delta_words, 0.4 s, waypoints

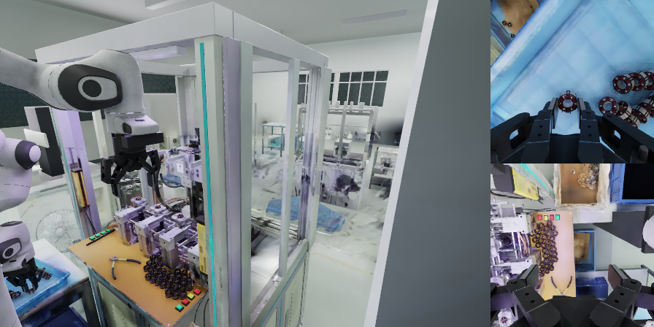R -293 245 573, -2 100 0, -58 -1 -81, 85. L -982 848 849, -2 100 -1, -93 -3 -36, 24. Camera 897, 0 29 96, 100 0 0

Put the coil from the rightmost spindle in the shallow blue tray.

L right 6 down 10 away 5 tipaway 1 ccw 1 tipright 1 close 24
